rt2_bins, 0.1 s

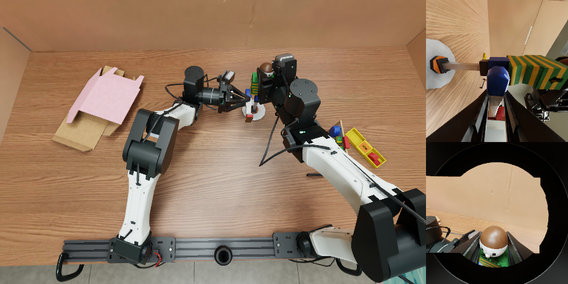R 468 -129 240, 95 24 -18, 25 -97 -1, 42. L 444 -86 116, -15 -99 -3, 2 -3 100, 25. Camera 55 32 784, 35 -1 -94, -3 -100 0

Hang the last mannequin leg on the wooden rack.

0 128 128 128 128 128 128 161 129 128 129 127 126 127 214
